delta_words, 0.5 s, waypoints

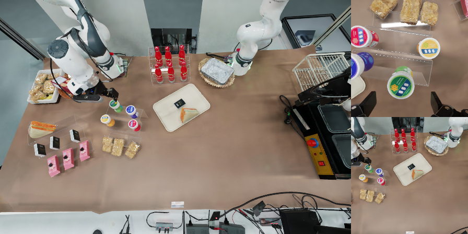R -406 671 386, -1 100 0, -100 -1 3, 87. Camera 948, -4 92 38, 100 4 0

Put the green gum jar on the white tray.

R right 8 down 57 away 4 tipright 1
